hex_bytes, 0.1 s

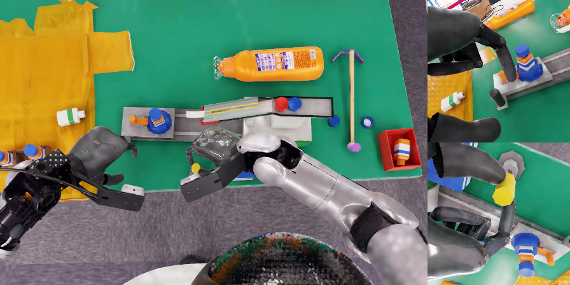R -40 885 158, -41 86 -30, -67 -7 74, 16, tips 27 129 103, 34 122 150, 23 95 76, -2 102 77, -25 106 74. L -197 847 161, 23 97 -4, -51 9 -85, 45, tips 48 -119 121, 48 -137 149, 20 -97 66, 0 -104 68, -17 -108 66. Camera 985, 0 97 24, 100 0 0

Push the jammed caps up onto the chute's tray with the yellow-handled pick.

7F07FE81C800800800E2F8008008008008008008008008008008008008008008008008008008008008007F1800800800800800800800800800800800800800800800
